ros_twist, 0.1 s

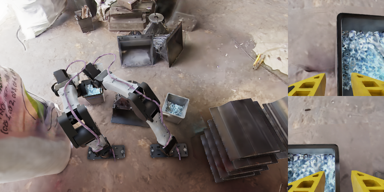R 382 212 144, 59 24 -77, 26 -96 -10, 31. L 316 315 139, 52 3 -85, 25 -96 12, 31. Camera -193 -42 921, 51 0 -86, -2 -100 -1

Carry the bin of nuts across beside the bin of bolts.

right_twist: {linear: {x: -0.002, y: 0.005, z: -0.015}, angular: {x: 0.00, y: 0.00, z: 0.00}}
right_gripper: {position: 0.031}
left_twist: {linear: {x: 0.005, y: 0.002, z: -0.016}, angular: {x: -0.01, y: 0.02, z: 0.00}}
left_gripper: {position: 0.031}
